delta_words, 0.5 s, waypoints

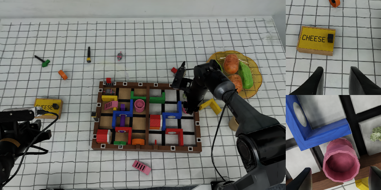R 192 769 323, -1 100 0, 36 1 93, 54. L -310 631 193, -4 74 67, 100 -1 7, 24. Camera 866, 2 91 42, 100 -2 0

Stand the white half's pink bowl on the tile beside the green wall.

R right 1 down 17 away 2 cw 9 open 1 L right 0 tipaway 0 close 1
